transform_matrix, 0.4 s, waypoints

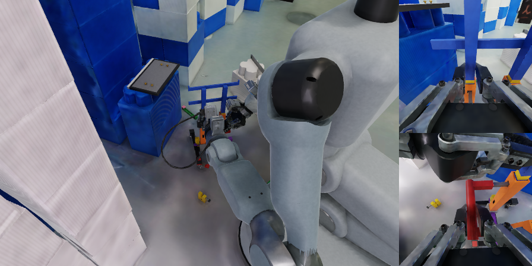R 312 54 246, 35 61 -71, 87 -50 0, 16. L 405 55 299, 84 -48 -26, -50 -86 -1, 16. Camera -143 566 1000, 50 -44 -75, -66 -75 0
right matrix: 0.357 0.866 0.351 0.312 0.619 -0.500 0.606 0.054 0.700 0.001 -0.714 0.246; gripper: 0.016
left matrix: 0.221 -0.503 0.836 0.405 -0.134 -0.864 -0.485 0.055 0.966 -0.005 -0.258 0.299; gripper: 0.016

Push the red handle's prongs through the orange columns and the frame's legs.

right matrix: 0.353 0.865 0.357 0.323 0.620 -0.502 0.603 0.047 0.701 0.009 -0.713 0.246; gripper: 0.000
left matrix: 0.221 -0.502 0.836 0.405 -0.133 -0.865 -0.484 0.055 0.966 -0.004 -0.258 0.299; gripper: 0.000
